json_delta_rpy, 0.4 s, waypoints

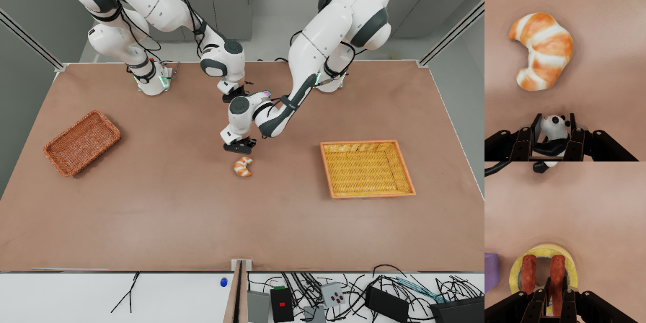R 182 -12 69, 0 0 -100, 3 -100 0, 18. L 430 15 45, 1 1 -100, -21 -98 -1, 41. Camera 822 25 938, -33 -1 -94, 0 100 -1

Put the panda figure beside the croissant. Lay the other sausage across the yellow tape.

{"right": {"position": {"x": -0.1, "y": -1.9, "z": 3.1}, "rotation": {"roll": 0.0, "pitch": -0.4, "yaw": 0.0}, "grip": 0.10}, "left": {"position": {"x": 5.8, "y": -6.9, "z": -22.4}, "rotation": {"roll": -0.4, "pitch": 0.8, "yaw": -0.7}, "grip": 0.01}}
